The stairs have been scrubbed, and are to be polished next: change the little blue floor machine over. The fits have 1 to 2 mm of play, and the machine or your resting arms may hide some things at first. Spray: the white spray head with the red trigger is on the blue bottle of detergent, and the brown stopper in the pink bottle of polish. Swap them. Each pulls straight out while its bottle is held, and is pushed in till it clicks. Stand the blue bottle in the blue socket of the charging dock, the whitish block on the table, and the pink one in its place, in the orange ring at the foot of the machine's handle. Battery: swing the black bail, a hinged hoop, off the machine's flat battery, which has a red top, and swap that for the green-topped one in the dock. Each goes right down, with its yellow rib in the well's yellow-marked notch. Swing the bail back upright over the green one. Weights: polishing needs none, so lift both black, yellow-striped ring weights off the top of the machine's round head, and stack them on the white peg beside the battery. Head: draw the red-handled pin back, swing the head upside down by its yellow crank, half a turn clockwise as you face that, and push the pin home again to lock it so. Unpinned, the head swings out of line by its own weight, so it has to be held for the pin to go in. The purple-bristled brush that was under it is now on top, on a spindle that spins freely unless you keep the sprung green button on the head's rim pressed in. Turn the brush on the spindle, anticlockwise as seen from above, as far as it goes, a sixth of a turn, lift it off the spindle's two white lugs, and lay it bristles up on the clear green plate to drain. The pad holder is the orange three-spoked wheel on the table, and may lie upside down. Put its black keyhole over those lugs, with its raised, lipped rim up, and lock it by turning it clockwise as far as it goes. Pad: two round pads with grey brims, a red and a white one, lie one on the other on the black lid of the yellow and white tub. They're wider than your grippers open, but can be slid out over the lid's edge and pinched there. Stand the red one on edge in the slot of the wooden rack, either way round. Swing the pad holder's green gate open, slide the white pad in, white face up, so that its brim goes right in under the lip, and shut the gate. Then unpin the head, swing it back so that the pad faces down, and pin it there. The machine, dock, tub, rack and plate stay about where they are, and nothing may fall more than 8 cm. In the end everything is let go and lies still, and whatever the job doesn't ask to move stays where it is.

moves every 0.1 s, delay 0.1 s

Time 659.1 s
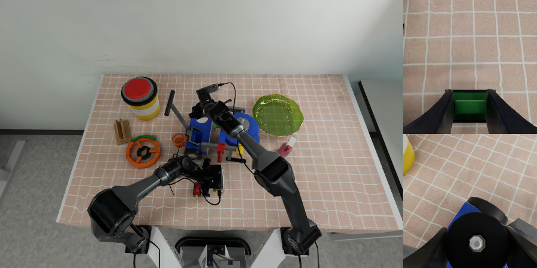C562 R492705385474577558591499542048 L511721309556583497494500400028

R502508502 L499521499
R501508502 L497522498
R502505503500501500490 L497520498
R502501503 L497514498
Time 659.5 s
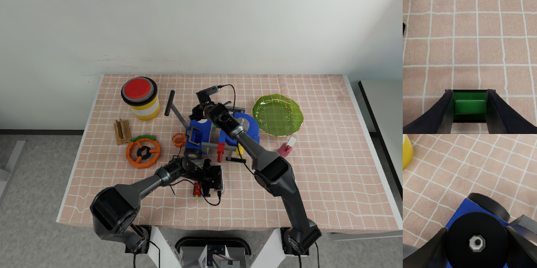C562 R492708385474578558591499542048 L511725310557582498495502400028

R502499503 L497511497
R502500503 L496510497
R501500502 L496510496
R501499502 L496510496498501502519
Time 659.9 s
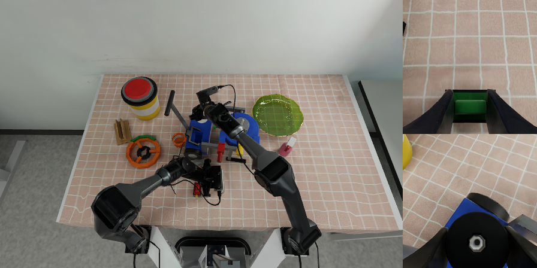C562 R493708385475577558591499542048 L511725310558582498495502400028

R501499502 L497508497498501502519
R501500502 L498504498499500501515
R501500502 L499503498
R502501502 L499502498
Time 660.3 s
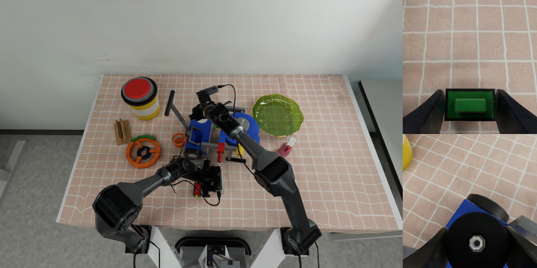C562 R492707386474577558591499541048 L511727309557582497495501400045

R501502501
R501502500
R500503500
R500504500
R500507500 L497496500
R500510500 L494491501
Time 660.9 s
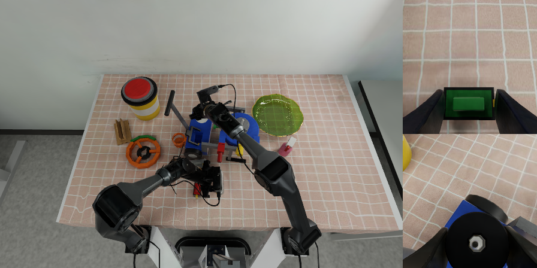C562 R493708386474577559591499541048 L510727309556583497495500400045

R500513500 L486479500500501500500
R500514500 L480467498
R500510500 L485472497
R500507500 L482472496501503502500
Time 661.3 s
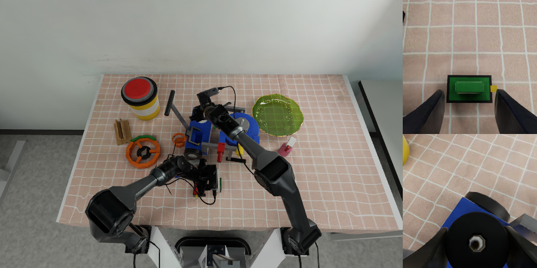C562 R493711386475577558591499541048 L506722309556583497495500400045

R500507500 L477469495501504505500
R500506500 L475468495501505506500
R500505500 L472482494501504507500
R500503500 L472496494501503508500
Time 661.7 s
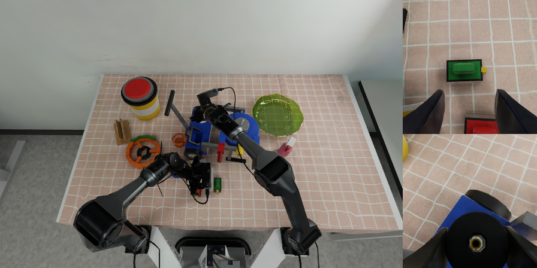C562 R493712386475577558591499541048 L499714308552585495490500400045

R500503500 L475503495501502507500
R500502500 L478505495501501507500
R500502500 L483503496501501505500
L487503496501501504500
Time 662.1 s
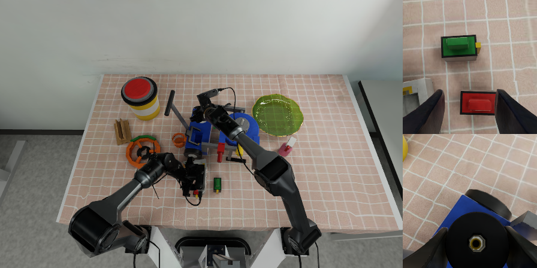C562 R493712386475577558591499541048 L492715307545589495488500401045

L489504496
L490504496
L490503497501501502500
L491502499
